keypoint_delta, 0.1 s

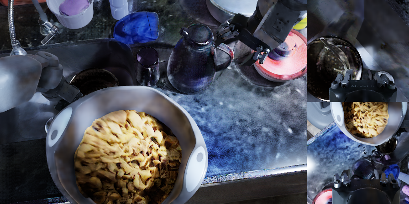R 161 633 383, -22 97 12, -82 -25 51, 64. L -255 1078 440, 12 99 5, -53 11 -84, 42. Camera 1168, 0 92 40, 100 0 0

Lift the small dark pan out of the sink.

R500500500497499502504502497 L501510500501500503497501496
